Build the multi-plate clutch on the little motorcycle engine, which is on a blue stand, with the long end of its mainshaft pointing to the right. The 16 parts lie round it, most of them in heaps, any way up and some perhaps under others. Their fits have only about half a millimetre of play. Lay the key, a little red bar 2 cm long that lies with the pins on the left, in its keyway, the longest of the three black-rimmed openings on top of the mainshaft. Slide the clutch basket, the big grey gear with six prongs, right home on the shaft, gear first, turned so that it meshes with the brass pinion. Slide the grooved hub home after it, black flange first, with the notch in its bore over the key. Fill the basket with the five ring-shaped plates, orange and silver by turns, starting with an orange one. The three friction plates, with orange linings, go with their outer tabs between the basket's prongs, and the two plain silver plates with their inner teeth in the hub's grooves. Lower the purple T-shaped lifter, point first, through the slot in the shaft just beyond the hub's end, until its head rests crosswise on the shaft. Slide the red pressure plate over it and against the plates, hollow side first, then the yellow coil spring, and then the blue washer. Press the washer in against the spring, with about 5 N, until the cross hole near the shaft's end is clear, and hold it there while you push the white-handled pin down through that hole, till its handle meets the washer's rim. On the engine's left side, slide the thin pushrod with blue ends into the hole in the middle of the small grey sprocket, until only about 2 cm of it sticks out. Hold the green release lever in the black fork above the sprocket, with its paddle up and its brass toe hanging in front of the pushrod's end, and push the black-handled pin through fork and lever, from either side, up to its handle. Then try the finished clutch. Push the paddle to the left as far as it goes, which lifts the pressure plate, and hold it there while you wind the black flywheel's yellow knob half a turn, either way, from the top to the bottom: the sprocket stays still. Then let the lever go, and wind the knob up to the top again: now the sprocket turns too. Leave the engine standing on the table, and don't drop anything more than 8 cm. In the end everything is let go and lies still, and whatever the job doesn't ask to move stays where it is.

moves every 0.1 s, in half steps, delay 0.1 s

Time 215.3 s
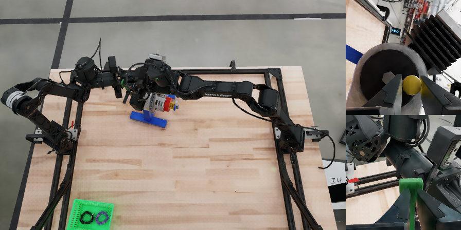C567 R451701367410533527529500596006 L459718385597513522508403524016

L500500500500500500493
L500500500500500500493
hold
hold
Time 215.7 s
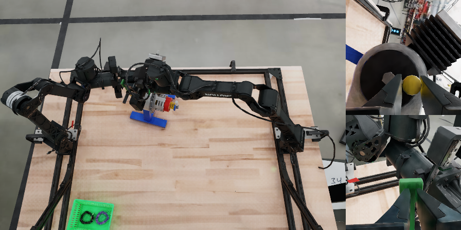C567 R451701367410533527529500596006 L459718385597513522508403524016

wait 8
R498498499
R499502502
hold
hold
hold
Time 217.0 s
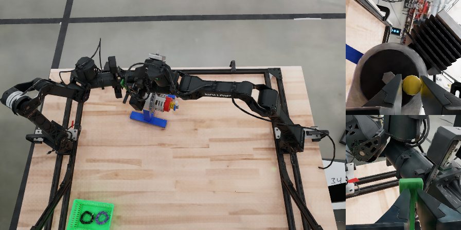C567 R451701367410533527529500596006 L459718385597513522508403524016

hold
hold
R498500499
R497498500
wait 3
L496502489
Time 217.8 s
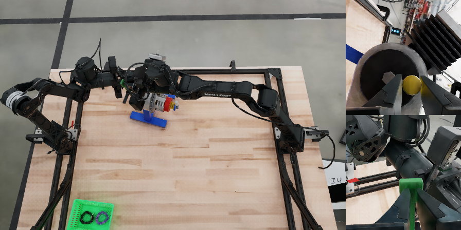C567 R451701367410534527529500596006 L459718385597513522508403524016

R502498501 L494502479
L492510475
L494514479
L495520485
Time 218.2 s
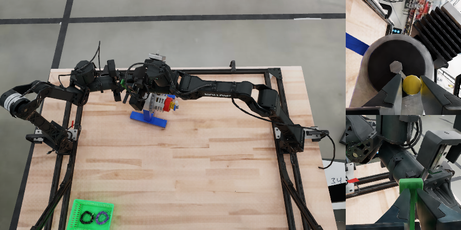C567 R451701367410533527529500596006 L458720382596514523508403524016

L496524489
L498526493
L500526497
L500526506
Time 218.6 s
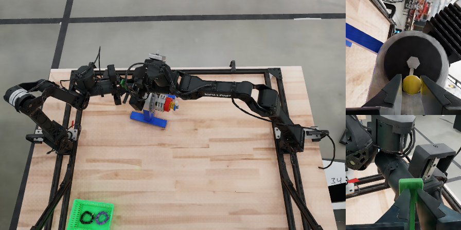C567 R451701367410533527529500596006 L458724380596513523508403523016

R500498503 L504524511
L506522518
L507518519
L508508525
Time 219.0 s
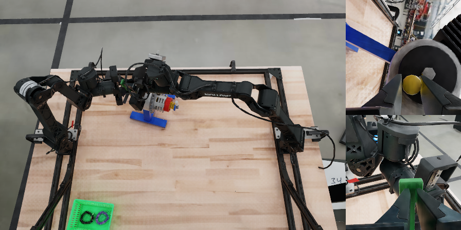C567 R451701367410533527529500596006 L458729382596513523508403523016

L506502526
R500502503 L504500517
L503500505
hold
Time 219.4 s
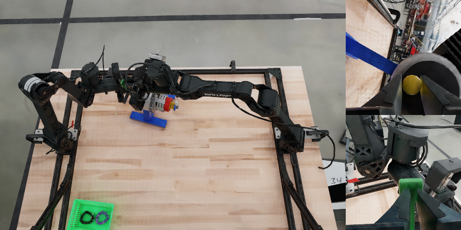C567 R451701367410533527529500596006 L459730386597513522508403524016

R499500502
hold
hold
hold
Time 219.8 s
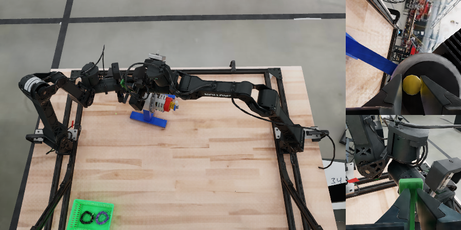C567 R451701367410534527529500596006 L459730386597513523508403524016

R500498500
R503502500
R510502498
R514504496
R521500494
R525498492501498498500
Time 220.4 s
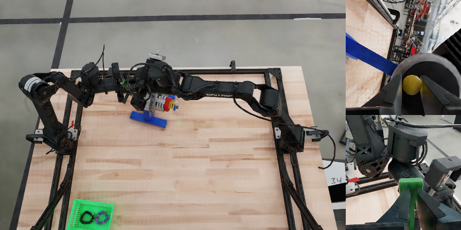C567 R453701367410533527529500596006 L459730386597513523508403524016

R540482490
R550466487
R554462483
R554464483
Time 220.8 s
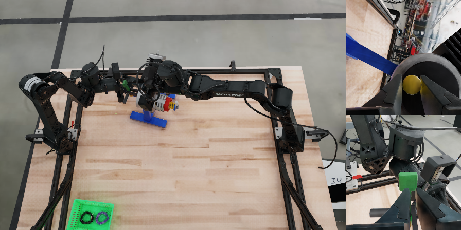C567 R461697365409533527528499596006 L459730386597513523508403524016

R533482492 L496498489
R511494499 L493500478
L491494474
L492488475
